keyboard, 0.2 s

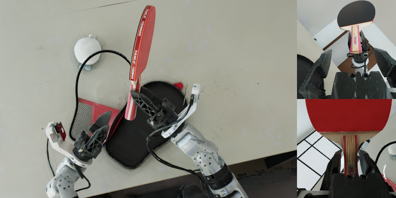R -27 711 284, -73 -31 61, 18 77 61, 35. L -99 771 232, 61 -48 63, 4 -78 -63, 84. Camera 949, 0 94 35, 100 0 0

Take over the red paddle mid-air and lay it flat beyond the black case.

R> r1 x35 L> d9 r1 s3 e2 l2
